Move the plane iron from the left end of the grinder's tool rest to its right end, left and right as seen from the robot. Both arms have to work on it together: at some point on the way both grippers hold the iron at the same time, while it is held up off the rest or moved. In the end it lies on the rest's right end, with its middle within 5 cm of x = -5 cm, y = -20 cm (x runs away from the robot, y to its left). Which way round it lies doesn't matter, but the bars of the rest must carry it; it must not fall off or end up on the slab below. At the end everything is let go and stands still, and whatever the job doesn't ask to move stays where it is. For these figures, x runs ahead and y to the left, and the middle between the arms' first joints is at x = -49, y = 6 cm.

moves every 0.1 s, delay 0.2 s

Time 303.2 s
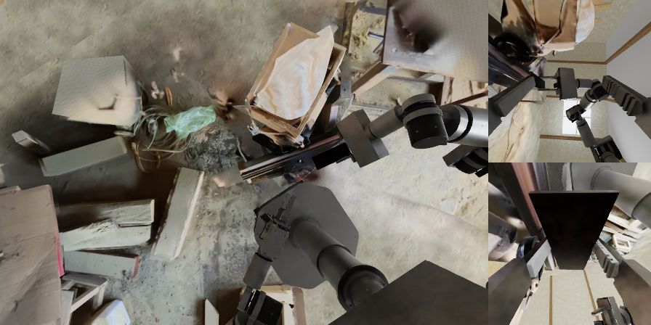C588 R576715264466588467541482411045e661660271 L533681231542504591498400505078e493699103

R533523540498506502490e525497506
R527516531499505502490e520498504
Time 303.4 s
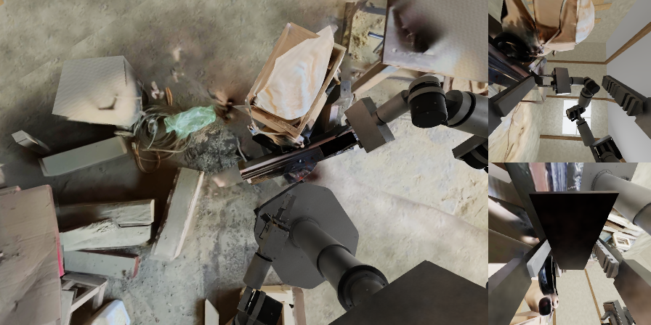C588 R584722275465587466539480410045e667659273 L533681231542504591498400505078e493699103

R517509519500503501490e512499502
R506503507e504499501
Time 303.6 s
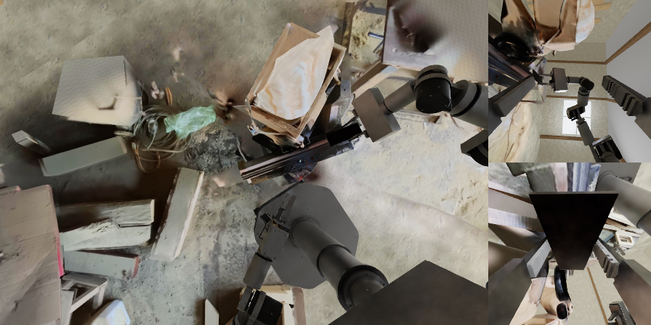C588 R590726283462586466536480409045e672659275 L533681231542504591498400505078e493699103

hold
hold
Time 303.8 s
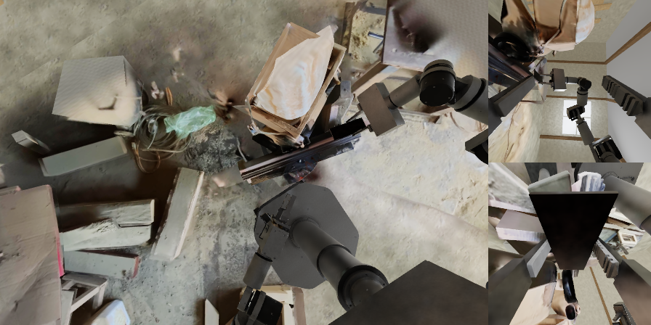C588 R593728286461586467533480408045e674658275 L533681231542504591498400505078e493699103

hold
hold
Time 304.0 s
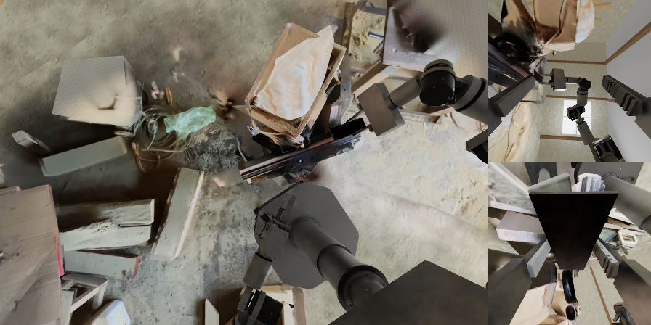C588 R593728286461586467533480408045e674658275 L533681231542504591498400505078e493699103

R499505502
R497509505
R497510504
R498510502
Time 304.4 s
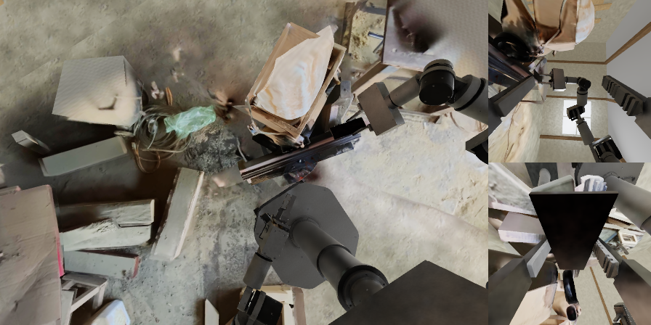C588 R593730288461586467533480408045e673659275 L533681231542504591498400505078e493699103

R499509500
R500507498
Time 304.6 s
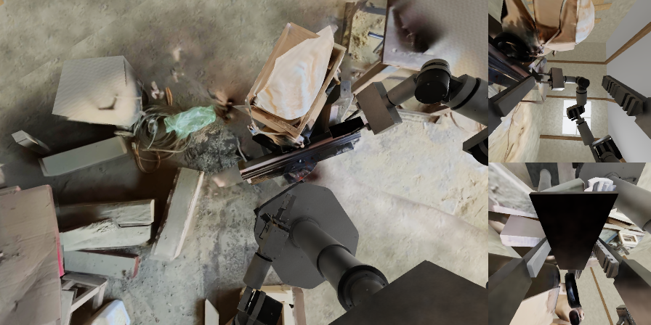C588 R593732289461586467533480408045e672659274 L533681231542504591498400505078e493699103

R500505498
R500504499e498508495
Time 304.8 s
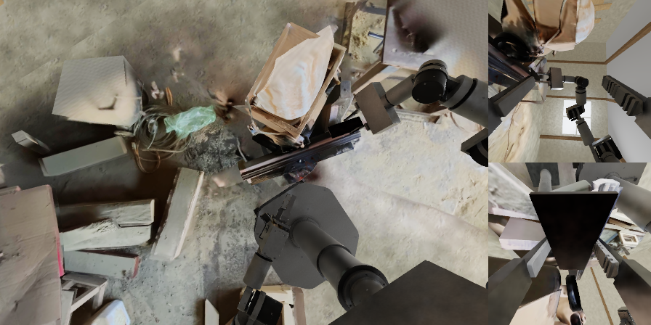C588 R593733288461586467533480408045e671659274 L533681231542504591498400505078e493699103

R500502500500500501518e498507496
R500501499500499501518
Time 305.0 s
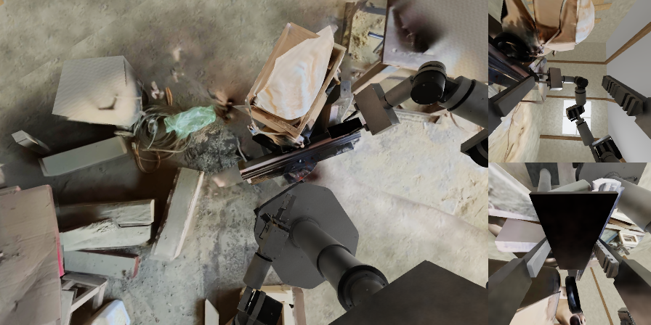C588 R593734288461586467533480408045e671661273 L533681231542504591498400505078e493699103

R500501499500500500513
hold
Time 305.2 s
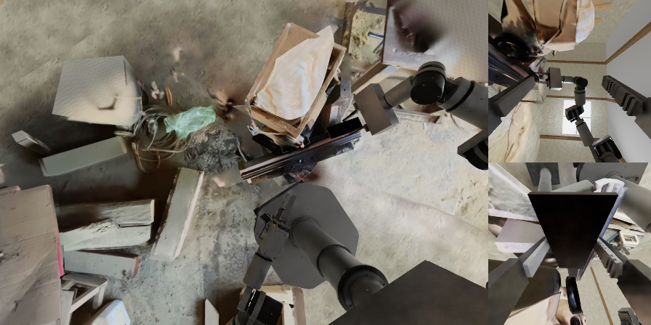C588 R593734288460586467534480408056e671662273 L533681231542504591498400505078e493699103

hold
hold
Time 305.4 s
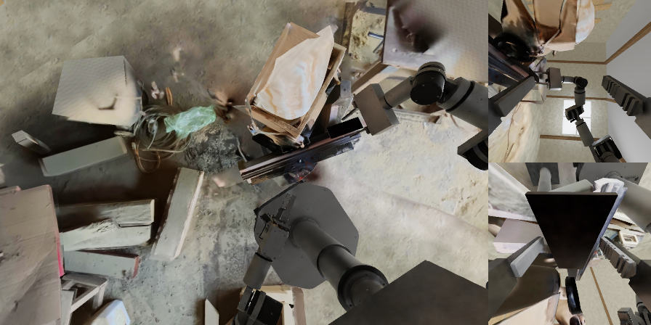C588 R593734288460586467534480408063e671662273 L533681231542504591498400505078e493699103

R500491501
R500483503
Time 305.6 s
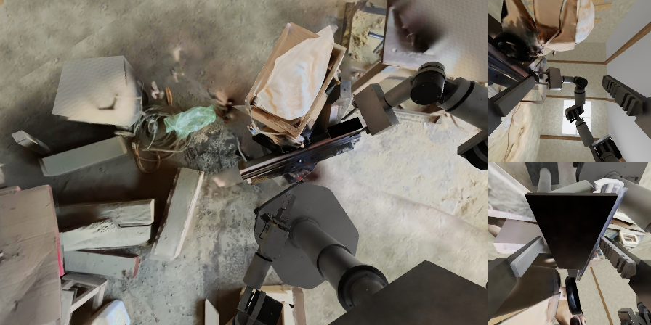C588 R593734288460586467533480408063e671662273 L533681231542504591498400505078e493699103

R507475500
R514470496
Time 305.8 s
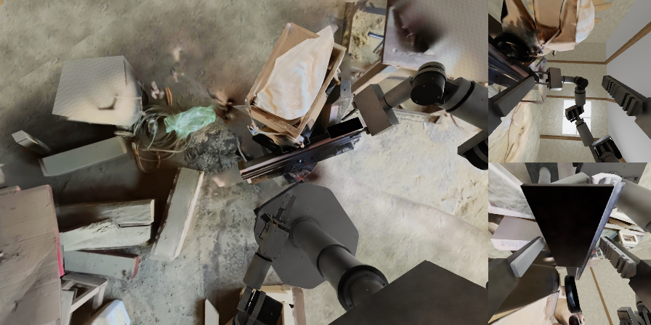C588 R592732287461586467534480408063e672661273 L533681231542504591498400505078e493699103

R520469494
R521469493
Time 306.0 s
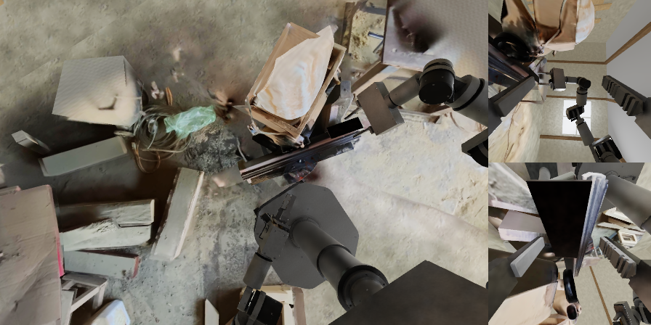C588 R595725287461586467534480408063e676659275 L533681231542504591498400505078e493699103

R518474494e519501500
R515479495e513503498
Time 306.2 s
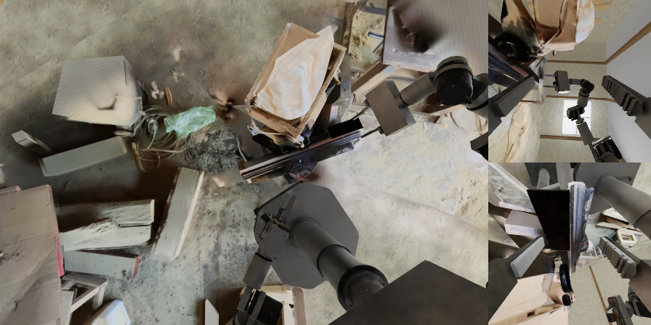C588 R598720285461586467534480408063e680659275 L533681231542504591498400505078e493699103

R508490496
R502498499
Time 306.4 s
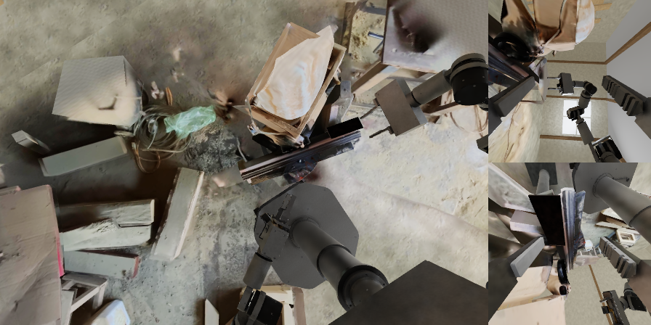C588 R601714284460586467534480408063e684658276 L533681231542504591498400505078e493699103

hold
hold
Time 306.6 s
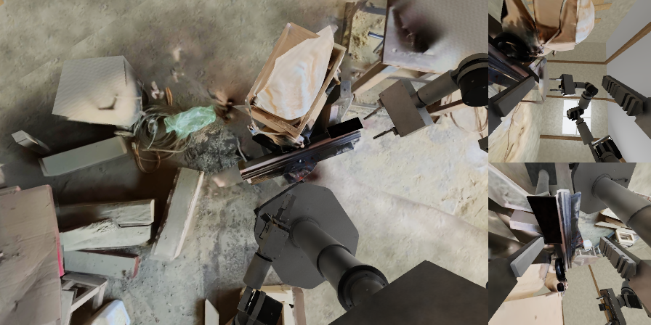C588 R603712284460586467534480408063e686659275 L533681231542504591498400505078e493699103

hold
hold
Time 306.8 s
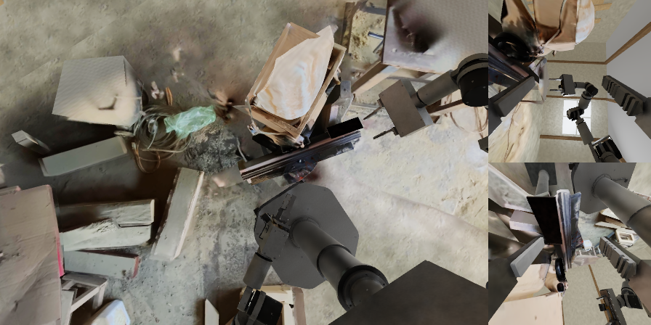C588 R603712284460586467534480408063e686659275 L533681231542504591498400505078e493699103

hold
hold
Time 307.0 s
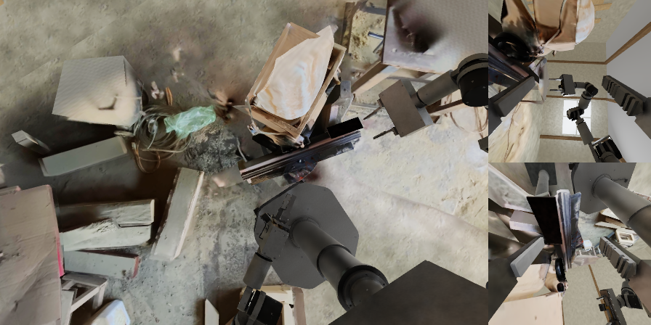C588 R603712284460586467534480408063e686659275 L533681231542504591498400505078e493699103

hold
hold
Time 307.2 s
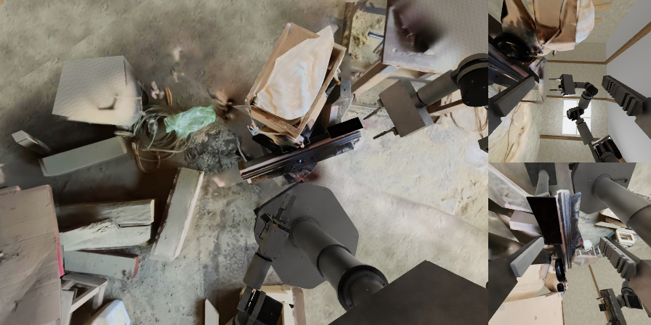C588 R603712284460586467534480408063e686659275 L533681231542504591498400505078e493699103

hold
hold
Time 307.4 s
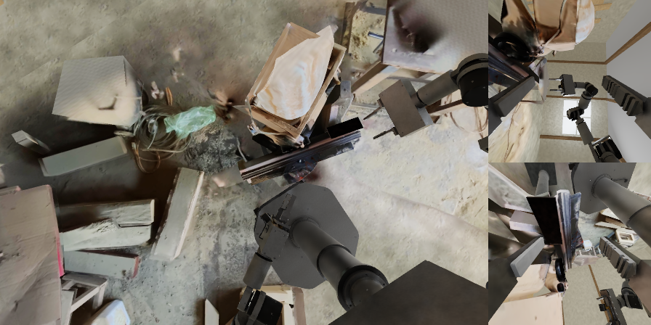C588 R603712284460586467534480408063e686659275 L533681231542504591498400505078e493699103

hold
hold
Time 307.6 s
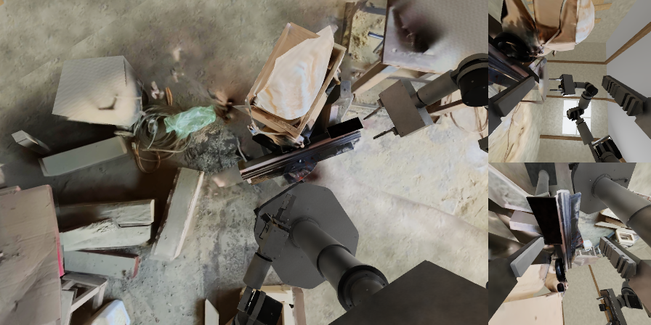C588 R603712284460586467534480408063e686659275 L533681231542504591498400505078e493699103

hold
hold
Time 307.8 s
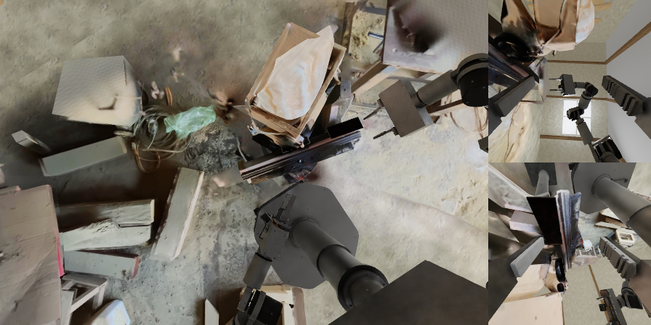C588 R603712284460586467534480408063e686659275 L533681231542504591498400505078e493699103

done
